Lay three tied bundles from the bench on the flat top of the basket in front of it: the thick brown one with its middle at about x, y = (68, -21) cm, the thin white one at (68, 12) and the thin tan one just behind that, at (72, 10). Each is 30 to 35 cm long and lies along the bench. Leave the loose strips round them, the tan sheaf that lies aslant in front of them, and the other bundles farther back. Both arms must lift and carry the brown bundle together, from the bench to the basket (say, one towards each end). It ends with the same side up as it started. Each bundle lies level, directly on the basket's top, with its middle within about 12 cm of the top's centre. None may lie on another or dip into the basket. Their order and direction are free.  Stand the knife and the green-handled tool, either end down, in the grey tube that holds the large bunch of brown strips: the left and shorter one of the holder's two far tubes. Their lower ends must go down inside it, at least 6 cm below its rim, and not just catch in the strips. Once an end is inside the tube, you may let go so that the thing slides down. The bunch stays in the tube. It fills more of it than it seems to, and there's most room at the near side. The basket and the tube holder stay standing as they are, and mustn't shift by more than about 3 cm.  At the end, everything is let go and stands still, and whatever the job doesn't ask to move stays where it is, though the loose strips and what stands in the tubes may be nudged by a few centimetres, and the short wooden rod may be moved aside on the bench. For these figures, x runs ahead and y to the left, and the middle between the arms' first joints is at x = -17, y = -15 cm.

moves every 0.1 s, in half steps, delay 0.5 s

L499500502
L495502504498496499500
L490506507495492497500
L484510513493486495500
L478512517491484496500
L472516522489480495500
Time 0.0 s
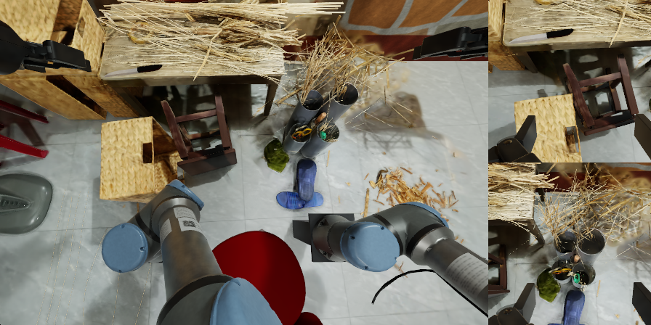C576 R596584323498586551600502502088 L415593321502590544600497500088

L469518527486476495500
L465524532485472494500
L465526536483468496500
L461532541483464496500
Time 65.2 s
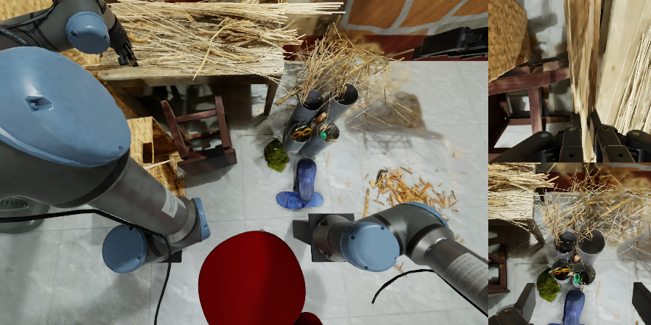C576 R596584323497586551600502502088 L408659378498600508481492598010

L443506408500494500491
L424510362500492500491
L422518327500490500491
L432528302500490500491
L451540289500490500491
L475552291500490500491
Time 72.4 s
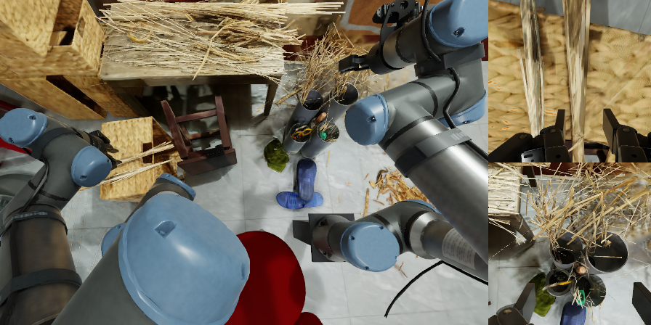C576 R586635351505590543600494502088 L395673295497600508466492594037

R526644440491500491500
R526622435493500493500
R527596438493500493500
R524574446495500494500
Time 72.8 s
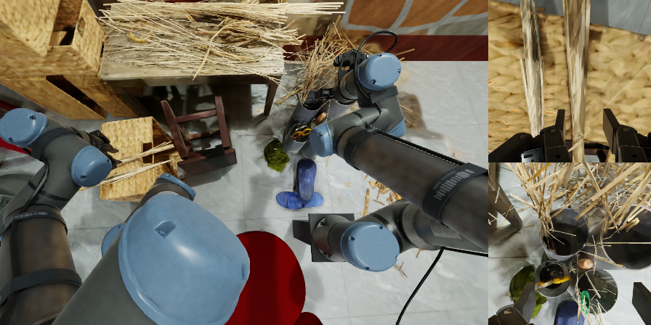C576 R586673351510592537599488502088 L395673295497600508466492594037

R520550458496500495500
R511530474
R505512489
R502504497
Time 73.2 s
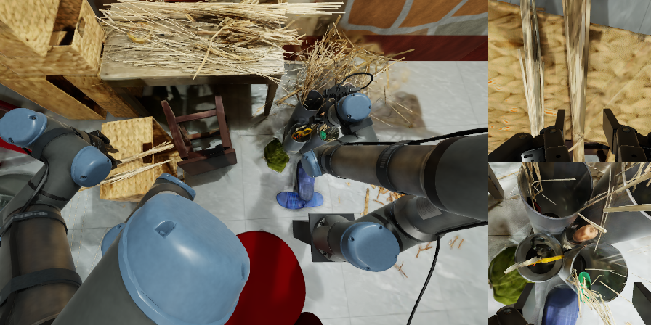C576 R590699340515594532598483503088 L395673295497600508466492594037

hold
hold
hold
R503512500498500499461
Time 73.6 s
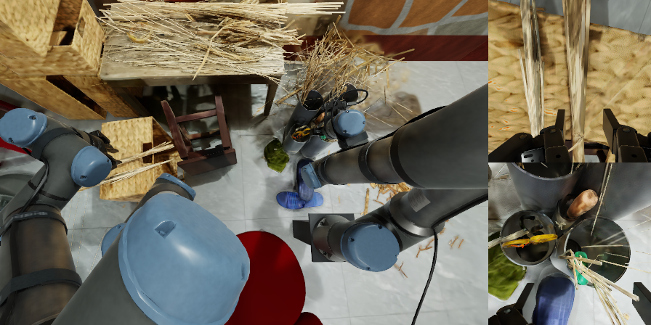C576 R593707333518594530598480503088 L395673295497600508466492594037

R506524502498498499461
R508532506500498500462
R505520503500498500478
R505520503500498500494
R504520505
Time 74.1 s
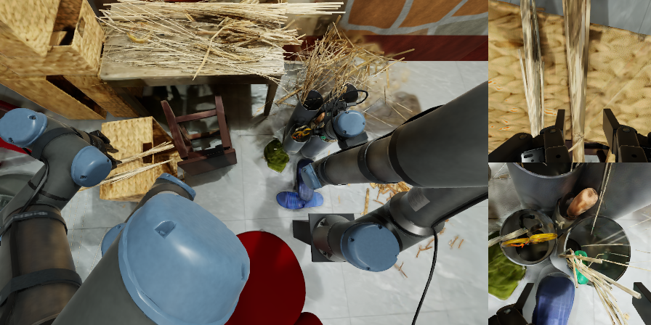C576 R593708333518594530598480503088 L395673295497600508466492594037

R505526506
R504522505
R504520505
R503518507
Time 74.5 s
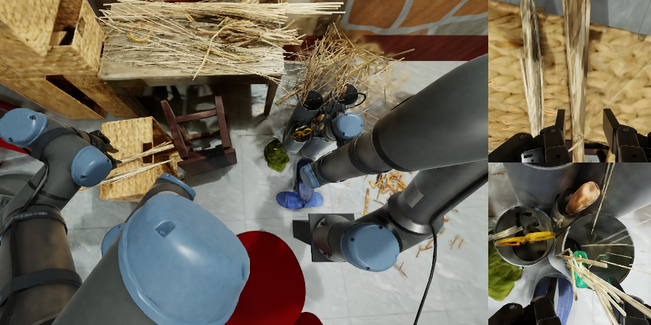C576 R595712333518594530598480504049 L395673295497600508466492594037

R503516507
R502516504
R502514504
R502512504
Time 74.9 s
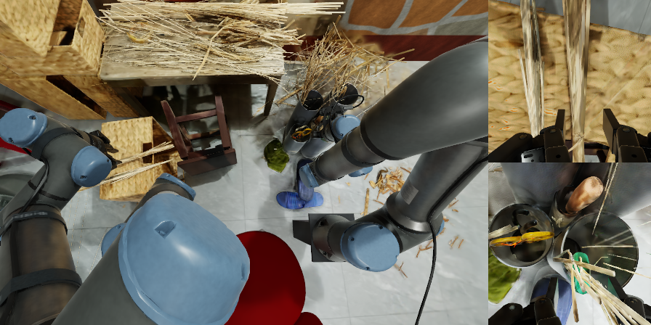C576 R596716334518594530598480505049 L395673295497600508466492594037

R501510506
R500510503
R500508503
R502508504
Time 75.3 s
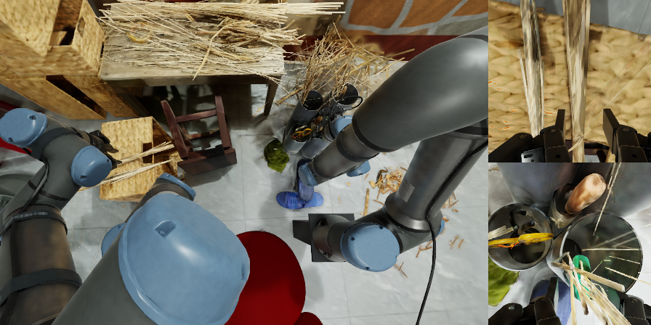C576 R596719335518594530598480505049 L395673295497600508466492594037

R501508506
R500508503
R500506503
R500506503
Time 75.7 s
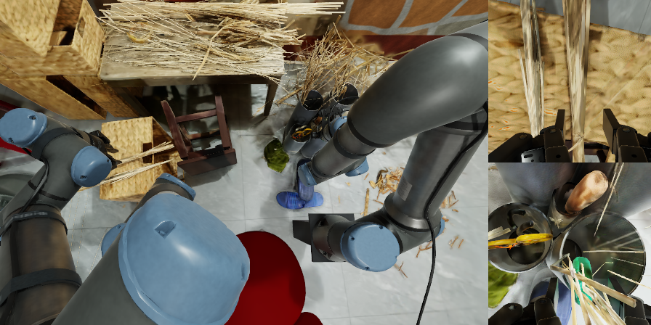C576 R597721335518594530598480505049 L395673295497600508466492594037

R499506504
R499506502
R500504503
R500506503
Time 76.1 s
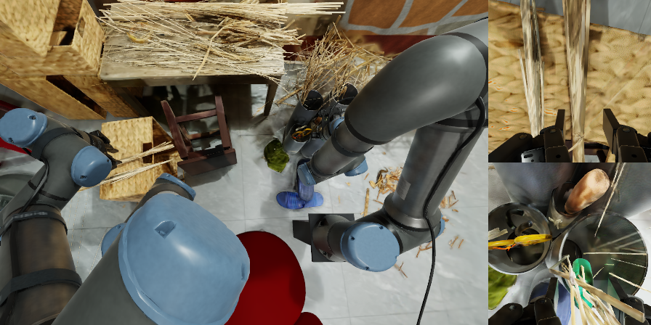C576 R597723336518594530598480505049 L395673295497600508466492594037

R500506503
R500506503
R500504503
R500506503
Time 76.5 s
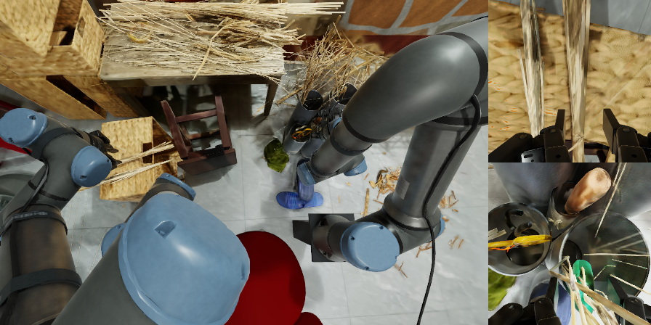C576 R597724336518594530598480505049 L395673295497600508466492594037

R499506502
R499504502
hold
hold
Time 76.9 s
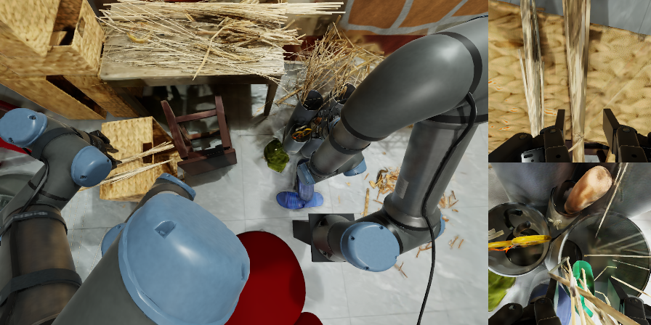C576 R597725337518594530598480505049 L395673295497600508466492594037

hold
R499500502500498500460
R500500500500498500460
R500500500500498500460
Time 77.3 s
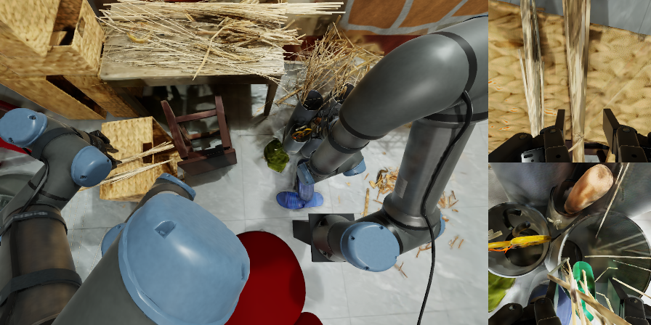C576 R597725337518594530598480505049 L395673295497600508466492594037

R501496498500500500469
R498494496500500500479
R502496497500500500480
R496484495500500500480
R495476497500500500480
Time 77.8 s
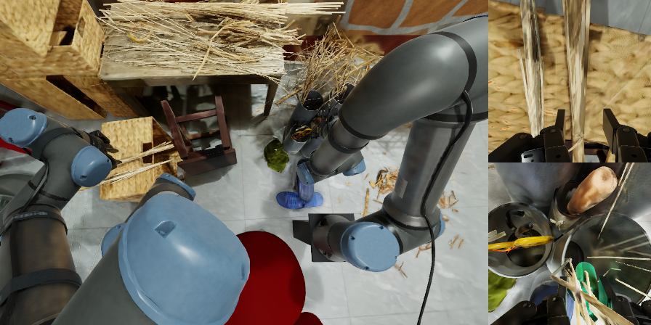C576 R597725337517594530598480506027 L395673295497600508466492594037

R493466495
R493466495
R495468494
R495468494
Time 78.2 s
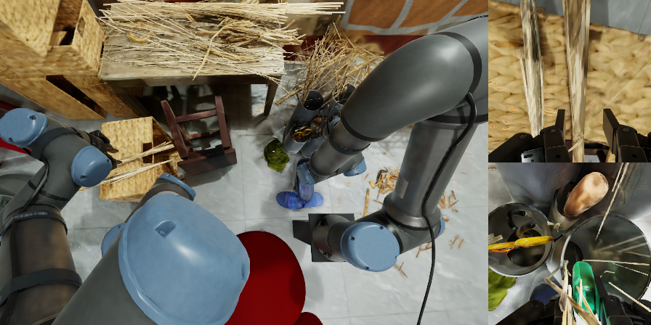C576 R597724336517594530598480506021 L395673295497600508466492594037

R495468494
R493468495
R493470495
R496468495
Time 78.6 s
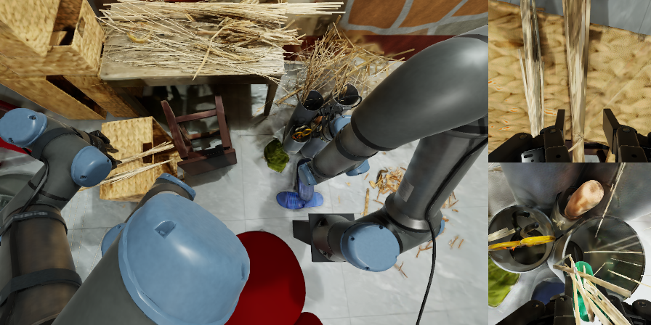C576 R596719336517594530598480506021 L395673295497600508466492594037

R495468494
R495466494
R495468494
R495466494
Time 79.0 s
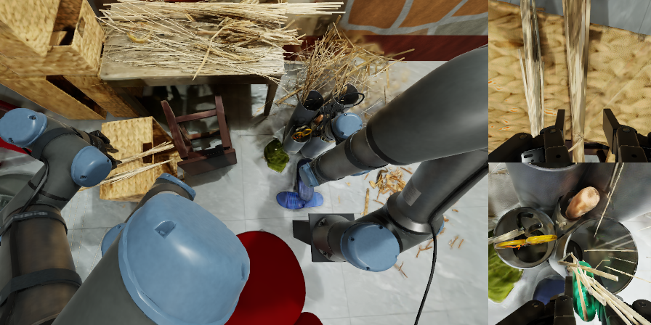C576 R594713335517594530598480506021 L395673295497600508466492594037

R495468494
R493468495
R496470495
R495468494
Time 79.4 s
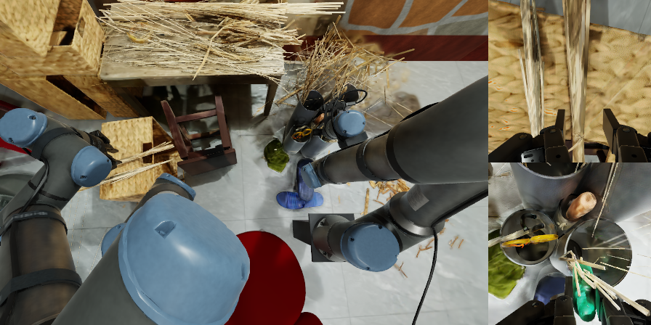C576 R593708334517594530598480506021 L395673295497600508466492594037

R495468494
R495466494
R496468495
R493466495
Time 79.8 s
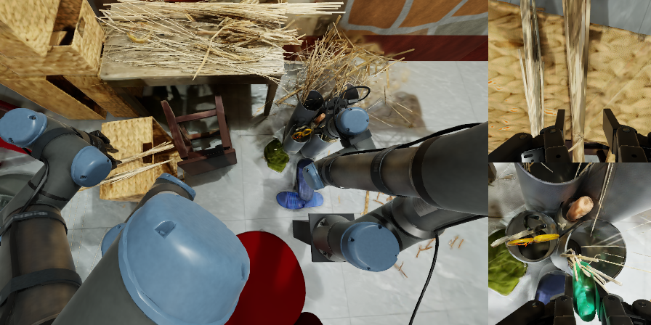C576 R592702333517594530598480506021 L395673295497600508466492594037

R492468497
R492468497
R495468497
R493466495
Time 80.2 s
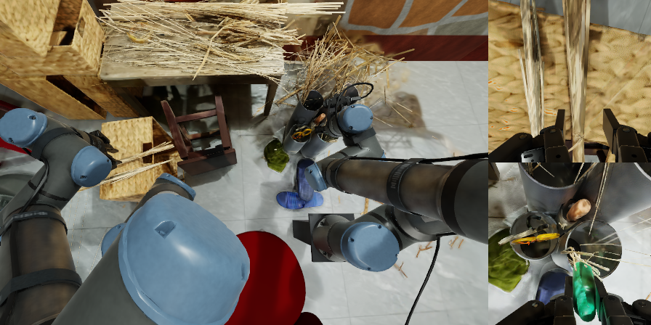C576 R591696331518594530598480506021 L395673295497600508466492594037

R493466495
R492466497
R495466497
R495466497
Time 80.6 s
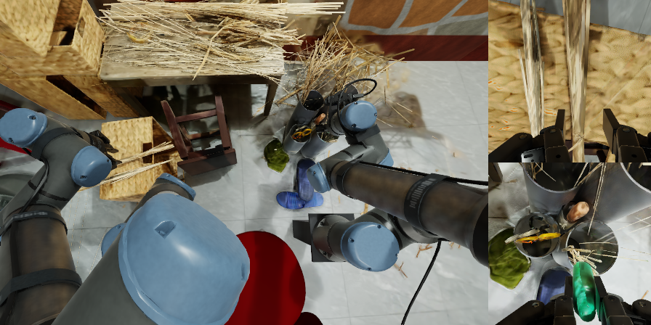C576 R590691330518594530598480506021 L395673295497600508466492594037

R493468495
R492468497
R492468497
R495468497
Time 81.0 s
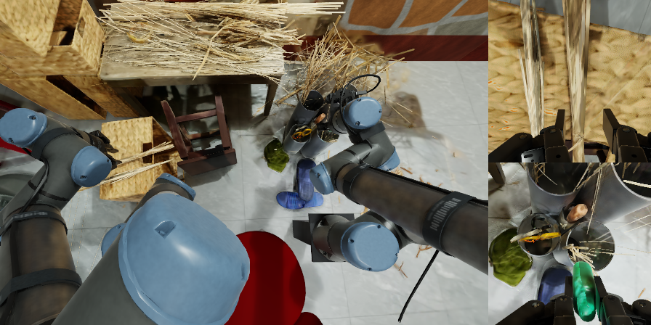C576 R589685329518594530598480506021 L395673295497600508466492594037

R493466495
R493466495
R492466497
R495468497
